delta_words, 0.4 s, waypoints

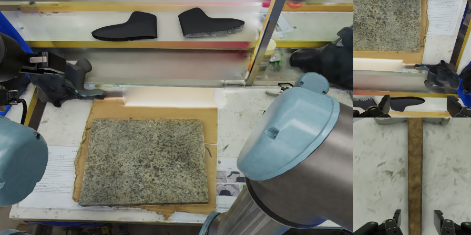R 353 822 440, 5 99 11, 90 0 -44, 55. L -278 416 363, 2 86 51, -100 2 -1, 87. Camera 859, 0 85 52, 100 0 0

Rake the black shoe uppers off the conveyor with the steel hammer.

R left 1 down 20 away 6 tipnear 1 tipleft 1 close 1
